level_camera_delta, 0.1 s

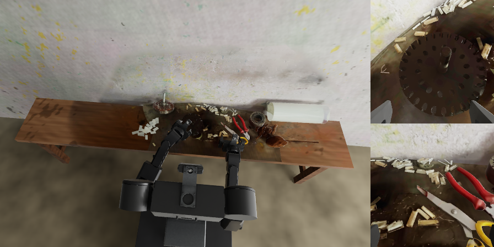R 287 1193 589, 9 37 92, 99 1 -10, 99. L 13 1194 669, 39 57 73, 71 31 -63, 70. Camera 1327, 1 87 50, 100 -1 0

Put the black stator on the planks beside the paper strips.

L510498506500502501501
